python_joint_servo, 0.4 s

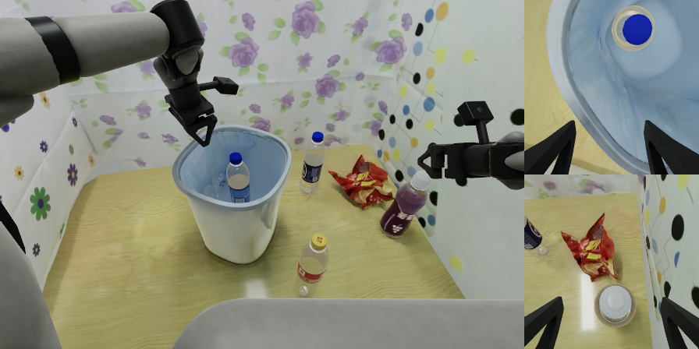R joints 14 39 37 -143 57 79 3, 485 -332 297, 73 7 -68, 9 -100 0, 79. L joints -72 44 -62 -93 25 70 -54, 536 204 324, 7 -6 -100, -81 -58 -2, 55. Torso joints 704. Base. Camera 63 61 686, 70 0 -72, 0 -100 0
right.servo_j([0.244, 0.674, 0.648, -2.488, 0.989, 1.387, 0.045])
right.gripper.move(0.079)
left.servo_j([-1.254, 0.775, -1.086, -1.624, 0.428, 1.223, -0.948])
left.gripper.move(0.055)
torso.move(0.704)
base.move(0.000, 0.000, 0.000)

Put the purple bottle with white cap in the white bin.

right.servo_j([0.297, 0.741, 0.613, -2.451, 0.994, 1.270, 0.053])
right.gripper.move(0.080)
left.servo_j([-1.293, 0.838, -1.085, -1.588, 0.433, 1.246, -0.999])
left.gripper.move(0.065)
